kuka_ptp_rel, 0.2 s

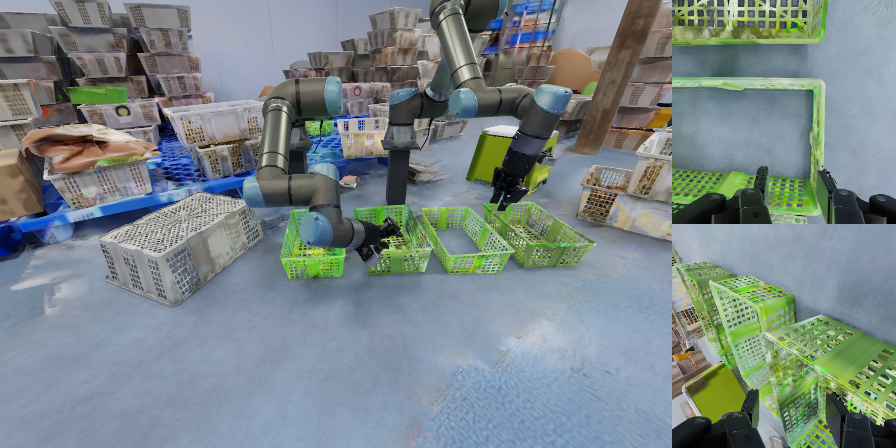R joints 97 -10 35 -67 -44 151, 653 155 178, -60 65 -46, -7 -62 -78, 53. L joints 101 -52 96 -125 -94 96, 566 476 255, -14 -10 -99, 98 10 -15, 39. Camera 1374 49 626, -87 -7 -48, -7 100 -3

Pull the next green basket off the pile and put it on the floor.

L: PTP_REL {A1 -0.43, A2 -8.41, A3 2.98, A4 5.39, A5 -0.07, A6 -0.43}
L: GRIP(39.6)
